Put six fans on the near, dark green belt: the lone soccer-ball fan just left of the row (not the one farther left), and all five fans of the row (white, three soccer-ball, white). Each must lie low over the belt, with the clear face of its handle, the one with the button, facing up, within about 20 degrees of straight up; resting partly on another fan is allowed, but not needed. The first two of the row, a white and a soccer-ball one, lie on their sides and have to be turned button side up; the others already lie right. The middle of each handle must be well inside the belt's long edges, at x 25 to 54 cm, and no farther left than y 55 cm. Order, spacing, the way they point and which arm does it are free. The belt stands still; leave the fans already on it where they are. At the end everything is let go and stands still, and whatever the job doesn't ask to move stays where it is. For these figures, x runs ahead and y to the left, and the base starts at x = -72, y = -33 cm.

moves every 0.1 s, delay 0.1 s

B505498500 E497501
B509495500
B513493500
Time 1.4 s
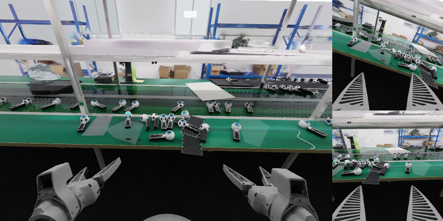C529 R575605331503538593600502496119e551561171 L446605333501538592595470511119e458560171 E500530

B517491500
B519490500
B519489500
B520489500
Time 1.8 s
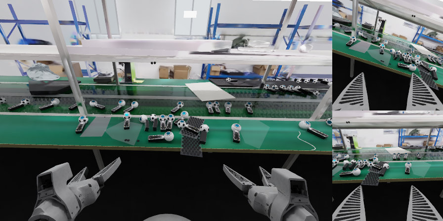C529 R571612335503538593600502495119e545568175 L441612339502538592595470510119e452567175 E500530

B520489500
B520489500
B520489500
B520489500
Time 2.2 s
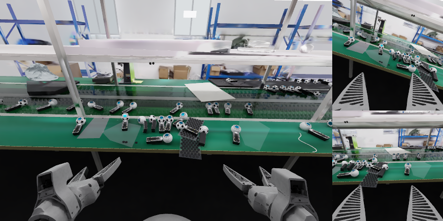C529 R574605335504538593600502495119e548560175 L444604339503538592595470510119e454560176 E500530

B519489500
B519489500
B519490500
B520490500
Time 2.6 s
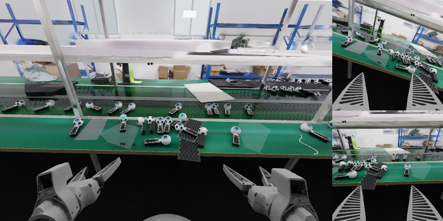C529 R574608336503538593600502496119e549563175 L444607338502538592595470511119e456563175 E500530

B520490500
B520489500
B520489500
B520489500
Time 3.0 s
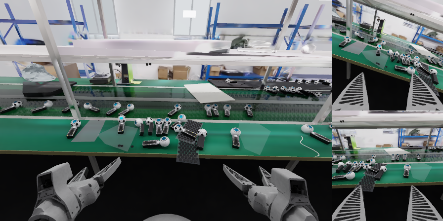C530 R571611332503538593600502496119e546567171 L441611334501538592595470511119e453567171 E500530

B520489500
B520489500
B520489500
B519489500
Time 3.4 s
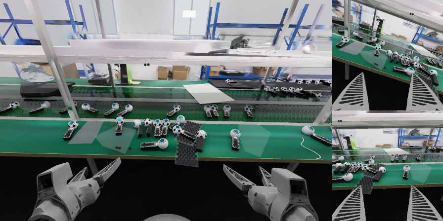C530 R574609334504538593600502495119e548564174 L444608338502538592595470510119e455564175 E500530

B519489500
B519489500
B520490500
B520490500
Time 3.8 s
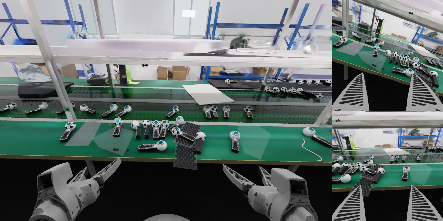C529 R577612336503538593600502496119e552567176 L447611339501538592595470511119e459567176 E500530

B520490500
B520489500
B520489500
B520489500
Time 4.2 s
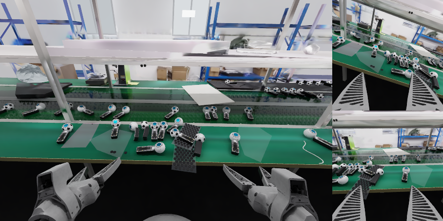C529 R574610334503538593600502496119e549566173 L444610337502538592595470511119e456566173 E500530

B520489500
B519489500
B519489500
B519489500
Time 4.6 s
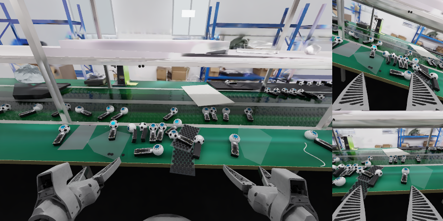C529 R573605333503538593600502496119e548561172 L443605336502538592595470511119e455560173 E500530

B519489500
B520489500
B520489500
B520490500
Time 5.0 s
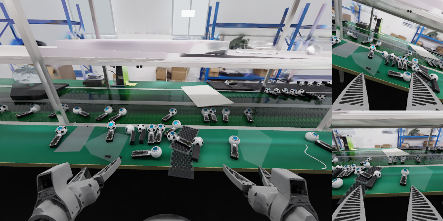C530 R571609333504538593600502495119e544565173 L442609338503538592595470509119e451564174 E500530

B520490500
B520490500
B520489500
B520489500
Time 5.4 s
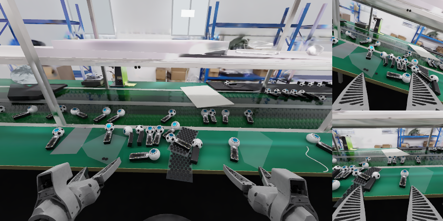C530 R574607333504538593600502494119e546563173 L444607338503538592595470509119e453563174 E500530

B520489500
B519489500
B519489500
B519489500
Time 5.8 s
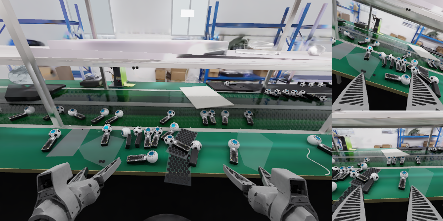C530 R575610332505538593600502494119e546565172 L445609338504538592595470509119e453565174 E500530

B519489500
B520489500
B520489500
B520490500
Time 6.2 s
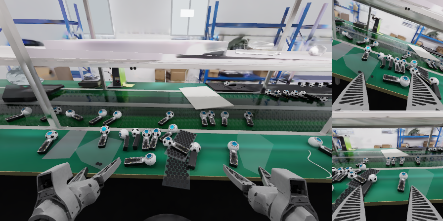C530 R573608334503538593600502496119e548564174 L444608338502538592595470510119e454563175 E500530

B520490500
B520490500
B520489500
B520489500
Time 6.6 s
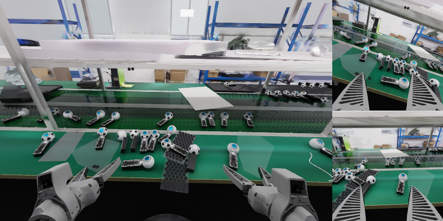C530 R573610341502538593600502497119e549565180 L443609342501538592595470512119e456565179 E500530

B520489500
B520489500
B519489500
B519489500
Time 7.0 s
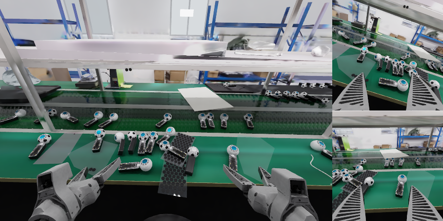C529 R572604338503538593600502496119e547560178 L443604341502538592595470511119e454560178 E500530

B519489500
B520489500
B520489500
B520489500
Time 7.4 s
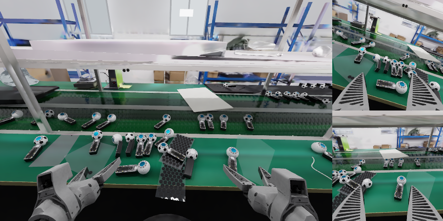C529 R573607335503538593600502496119e549563175 L444606338501538592595470511119e456562175 E500530

B520489500
B520490500
B520490500
B519490500
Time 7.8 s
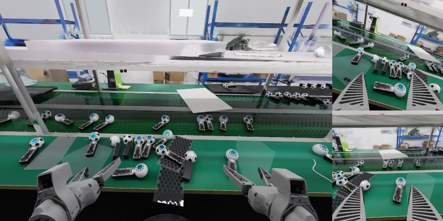C529 R571609337502538593600502497119e548565176 L442609339501538592595470512119e455564176 E500530

B519489500
B519489500
B520489500
B520489500
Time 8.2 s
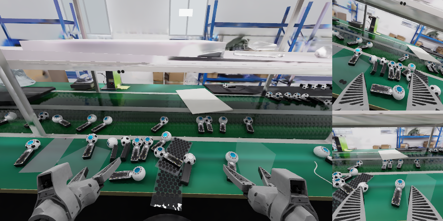C529 R573608334503538593600502496119e548564174 L444608337502538592595470511119e455563174 E500530

B520489500
B520489500
B520489500
B520489500
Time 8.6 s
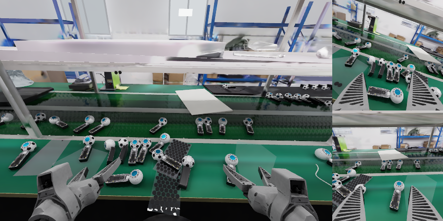C529 R574608336502538593600502497119e550564175 L444608338501538592595470511119e456563175 E500530

B520489500
B520489500
B519489500
B519490500
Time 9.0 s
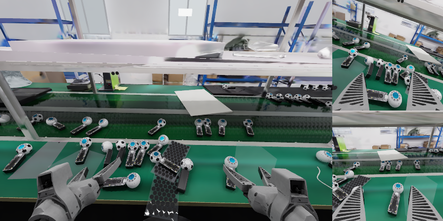C529 R572607335502538593600502497119e548563174 L442607337501538592595470511119e454563174 E500530

B519490500
B519490500
B520489500
B520489500
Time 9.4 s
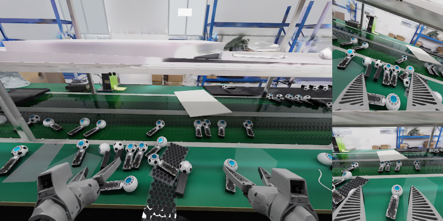C530 R573608335503538593600502496119e549563174 L444607337501538592595470511119e456563174 E500530

B520489500
B520489500
B520489500
B520489500
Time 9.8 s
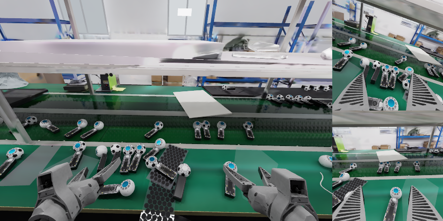C529 R576609339503538593600502496119e551565178 L446609342502538592595470511119e457564178 E500530

B520489500
B520489500
B519489500
B519489500
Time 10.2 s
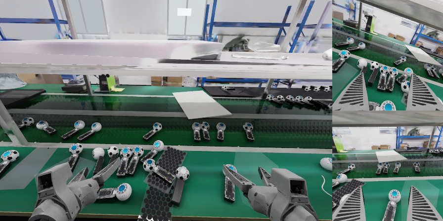C529 R572605334504538593600502494119e545561174 L442605339503538592595470509119e451560175 E500530

B519490500
B520490500
B520490500
B516492500
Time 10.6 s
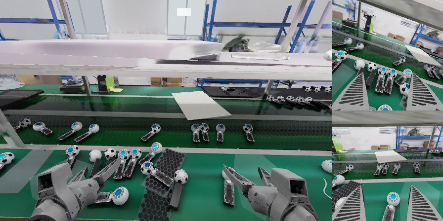C530 R574610332503538593600502496119e549566171 L444610335502538592595470511119e455566171 E500530

B511494500
B507496500
hold
hold
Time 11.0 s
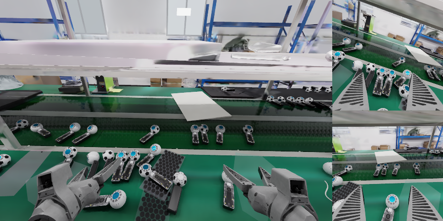C529 R574608333503538593600502496119e549563173 L444607336502538592595470511119e455563173 E500530

hold
hold
L488505505498500501460
L476510509497500502460
L473507514498500502466e474529517
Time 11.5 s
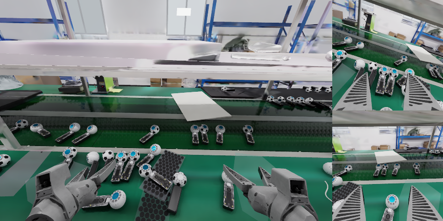C529 R574608334502538593600502497119e551564173 L438611336499541591595472513075e454568175 E500530

L474508515498500502490e467527518
L473510515497500504500
L473509515497500503500
L472509515497500503500e472522523
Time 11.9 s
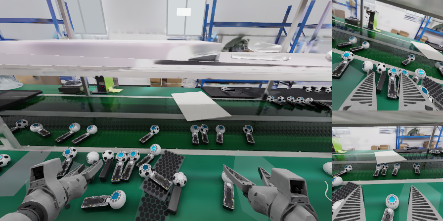C529 R574608334502538593600502497119e551564173 L426615341497545589596477515064e445578182 E500530

L472509515497500503500e470518522
L472510514496500503500
L472510514496500503500
L472510514497500503500
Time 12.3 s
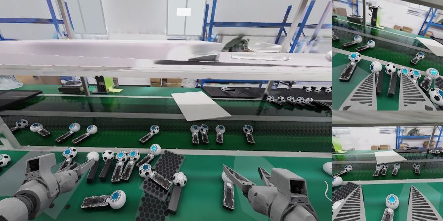C529 R574608334502538593600502497119e551564173 L415620346495550586597482517064e435586192 E500530

L471510514497500503500
L472510514496500502500
L473509514497500502500
L472509514497500503500e470498517
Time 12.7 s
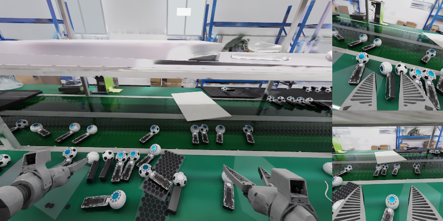C529 R574608334502538593600502497119e551564173 L403625351492554583597486519064e426589201 E500530

L470510513497500503500e469495516
L468509514497500504500
L470508514497500503500
L469509513497500503500
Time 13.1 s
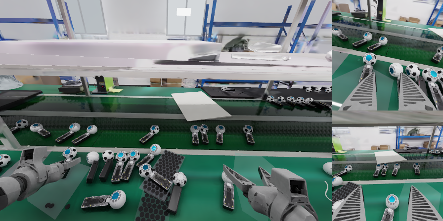C529 R574608334502538593600502497119e551564173 L391630356490558581598491519064e416588208 E500530

L468510513496500503500
L471508512497500503500
L476506511497500503500e478489513
L482506509498500502500e481489510
